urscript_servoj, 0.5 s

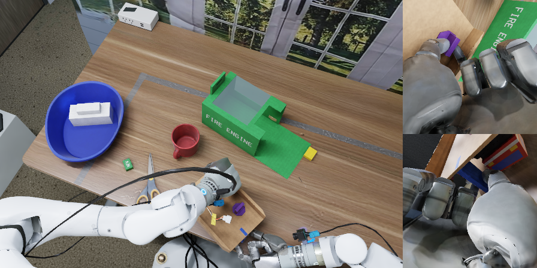R joints 15 -52 -130 -86 -142 -50 -42, 328 -23 44, 44 89 -12, 90 -44 3, 8, tips -50 -153 229, -49 -168 230, -23 -142 136, -2 -144 133, 17 -151 126. L joints 31 58 64 -144 76 23 -60, 418 79 108, 21 40 -89, 95 -31 9, 6, tips -73 155 214, -73 170 216, -45 148 126, -24 150 123, -4 157 116. Camera 111 14 1034, 43 16 -89, 35 -94 0
servoj([0.2614, -0.9123, -2.2649, -1.5008, -2.4827, -0.8759, -0.7347]) # right
rq_move(234) # right
set_thumb([-0.050, -0.153, 0.229]) # right
set_index([-0.049, -0.168, 0.230]) # right
set_middle([-0.023, -0.142, 0.136]) # right
set_ring([-0.002, -0.144, 0.133]) # right
set_little([0.017, -0.151, 0.126]) # right
servoj([0.5328, 1.0070, 1.1094, -2.5051, 1.3218, 0.3948, -1.0410]) # left
rq_move(238) # left
set_thumb([-0.073, 0.155, 0.214]) # left
set_index([-0.073, 0.170, 0.216]) # left
set_middle([-0.045, 0.148, 0.126]) # left
set_ring([-0.024, 0.150, 0.123]) # left
set_little([-0.004, 0.157, 0.116]) # left

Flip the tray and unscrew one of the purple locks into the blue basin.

servoj([0.2586, -0.9076, -2.2660, -1.4851, -2.4718, -0.8899, -0.7546]) # right
rq_move(255) # right
set_thumb([-0.050, -0.153, 0.230]) # right
servoj([0.4970, 1.0196, 1.0762, -2.5632, 1.2784, 0.3901, -1.1001]) # left
rq_move(255) # left
set_thumb([-0.073, 0.155, 0.215]) # left
